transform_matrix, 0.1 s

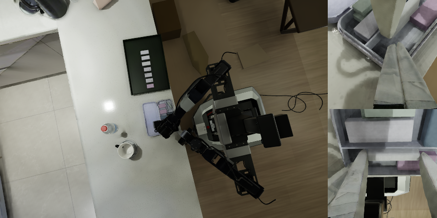R 339 -108 29, 5 0 -100, -2 -100 0, 50. L 315 -57 21, 56 -72 -40, -79 -62 0, 0. Camera 389 -92 1234, -2 -9 -100, -97 23 0
right matrix: 0.998 -0.025 0.052 0.339 -0.025 -1.000 0.002 -0.108 0.052 -0.003 -0.999 0.029; gripper: 0.050
left matrix: 0.246 -0.788 0.565 0.315 -0.320 -0.616 -0.720 -0.057 0.915 -0.004 -0.404 0.021; gripper: 0.000

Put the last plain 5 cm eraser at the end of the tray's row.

right matrix: 0.998 -0.024 0.050 0.339 -0.024 -1.000 0.000 -0.108 0.050 -0.001 -0.999 0.029; gripper: 0.043
left matrix: 0.261 -0.793 0.551 0.312 -0.343 -0.609 -0.715 -0.054 0.902 -0.002 -0.431 0.013
